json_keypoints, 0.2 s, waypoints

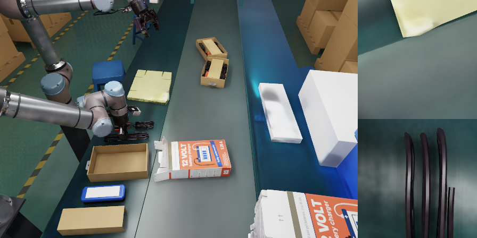R 408 152 40, 0 0 -100, -21 98 0, 40. L 509 512 423, 47 -17 -87, 35 94 0, 87. Camera 789 -594 961, -10 70 -71, 99 14 0
{"right": {"points": [408.1, 152.0, 160.3, 414.1, 123.0, 40.2, 401.5, 181.3, 40.4]}, "left": {"points": [452.7, 532.8, 527.1, 527.4, 562.3, 423.0, 490.2, 461.7, 423.1]}}

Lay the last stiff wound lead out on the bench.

{"right": {"points": [408.0, 151.9, 152.4, 409.9, 142.1, 32.4, 405.5, 162.1, 32.4]}, "left": {"points": [452.8, 532.9, 527.0, 527.6, 562.5, 422.9, 490.3, 461.6, 423.0]}}
